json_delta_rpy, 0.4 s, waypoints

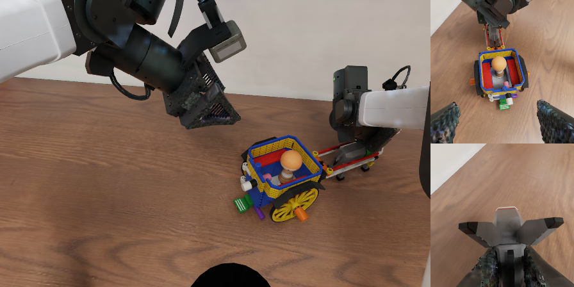R 502 -361 112, 41 -75 -52, -88 -48 -1, 19. L 324 15 304, 25 -73 -64, -94 -33 0, 68. Camera -25 2 567, 70 4 -71, 9 -100 3

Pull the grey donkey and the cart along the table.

{"right": {"position": {"x": 21.6, "y": -52.4, "z": 4.5}, "rotation": {"roll": -1.4, "pitch": -0.6, "yaw": -1.6}, "grip": 0.05}, "left": {"position": {"x": -0.1, "y": 0.0, "z": 0.1}, "grip": 0.75}}
